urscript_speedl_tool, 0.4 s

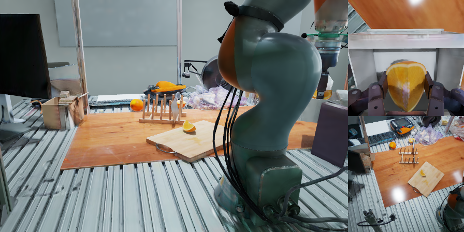R 534 233 991, 0 100 0, 44 0 90, 57. Camera 407, 0 29 96, 100 0 0

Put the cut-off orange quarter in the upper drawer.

speedl(in_tool([0.000, 0.001, 0.009, 0.00, 0.00, 0.00]), a=5)
rq_move(204)
